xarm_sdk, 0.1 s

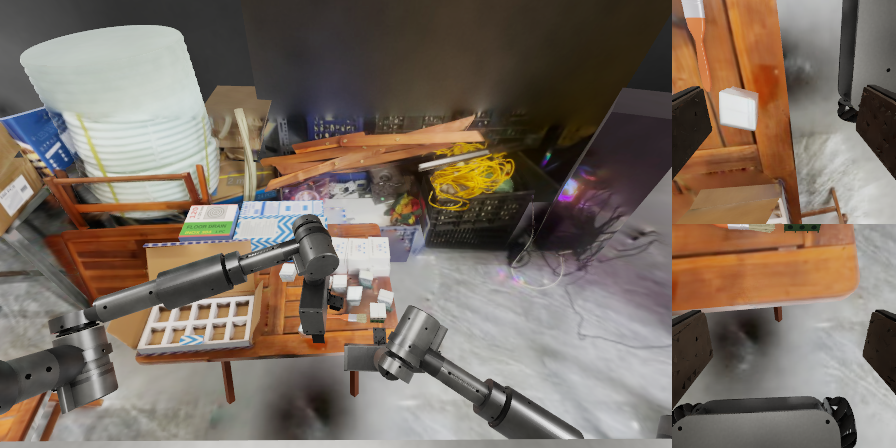R 421 -92 101, 49 -3 -87, -4 -100 1, 78. L 468 36 157, -1 -4 -100, -100 6 1, 78. Base. Camera 81 1 826, 73 0 -68, 0 -100 0
right.set_servo_cartesian([420.7, -92.5, 101.0, 179.5, -29.2, -1.9])
right.set_gripper_position(850)
left.set_servo_cartesian([468.1, 36.5, 156.5, 179.6, -2.2, -93.4])
left.set_gripper_position(849)
base.move(0.0, 0.0, 0.0)

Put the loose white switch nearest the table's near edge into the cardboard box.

right.set_servo_cartesian([420.6, -92.5, 100.8, 179.5, -29.2, -1.9])
left.set_servo_cartesian([468.1, 36.5, 156.5, 179.6, -2.3, -93.4])
base.move(9.9, -2.0, 0.0)
